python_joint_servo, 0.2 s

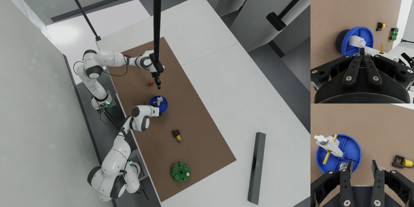R joints 8 -19 34 -133 -18 142 43, 443 -54 263, 55 4 -83, 20 -98 8, 45. L joints 14 4 -28 -115 -51 113 17, 541 152 218, -8 -73 -67, -3 -68 74, 0. Camera 273 -331 1453, 13 28 -95, 91 -42 0
right.servo_j([0.145, -0.335, 0.586, -2.326, -0.318, 2.486, 0.751])
right.gripper.move(0.045)
left.servo_j([0.239, 0.068, -0.480, -2.006, -0.884, 1.974, 0.304])
left.gripper.move(0.000)

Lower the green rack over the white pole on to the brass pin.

right.servo_j([0.238, -0.429, 0.433, -2.463, -0.190, 2.545, 0.499])
left.servo_j([0.238, 0.063, -0.467, -1.976, -0.721, 1.980, 0.217])
